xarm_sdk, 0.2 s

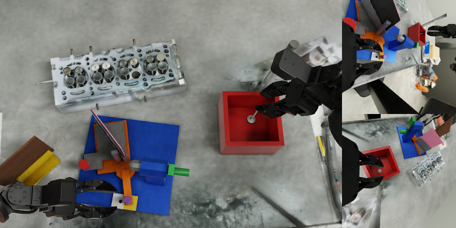R 449 -246 148, 23 41 -88, 88 -47 1, 33. L 252 158 82, -3 -75 -66, -100 5 0, 34. Camera 156 16 993, 32 -3 -95, -9 -100 0
right.set_servo_cartesian([448.7, -246.2, 148.0, 179.4, -27.9, 62.0])
right.set_gripper_position(267)
left.set_servo_cartesian([252.3, 157.9, 82.5, -179.7, -48.8, -92.9])
left.set_gripper_position(272)

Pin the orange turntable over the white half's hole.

right.set_servo_cartesian([448.8, -246.3, 147.9, 179.4, -28.0, 62.1])
right.set_gripper_position(271)
left.set_servo_cartesian([252.0, 157.4, 82.4, -179.7, -48.8, -93.0])
left.set_gripper_position(277)
